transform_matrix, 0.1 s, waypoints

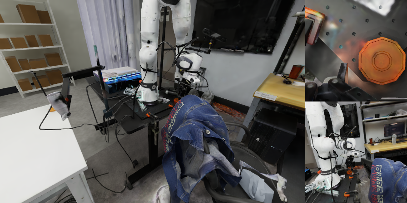R -210 120 48, 20 -21 -96, -70 -71 0, 88. Camera 512 746 529, -51 -70 -49, -81 59 0
matrix: 0.683 -0.701 0.204 -0.210 -0.670 -0.713 -0.207 0.120 0.291 0.004 -0.957 0.048; gripper: 0.088

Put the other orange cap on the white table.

matrix: 0.673 -0.707 0.219 -0.205 -0.673 -0.708 -0.216 0.114 0.308 -0.003 -0.952 0.028
